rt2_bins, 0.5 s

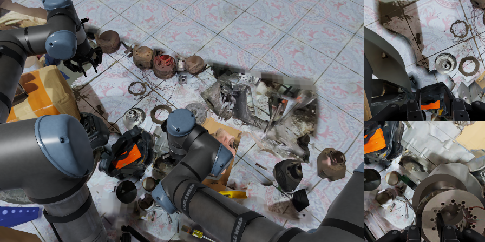R 403 -5 314, 0 0 -100, 34 -94 0, 26. L 692 358 427, -1 -1 -100, 48 -87 0, 38. Camera 74 -32 1254, 46 3 -89, 7 -100 0

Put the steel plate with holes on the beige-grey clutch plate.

0 128 128 130 128 128 128 255 128 128 128 128 128 128 145
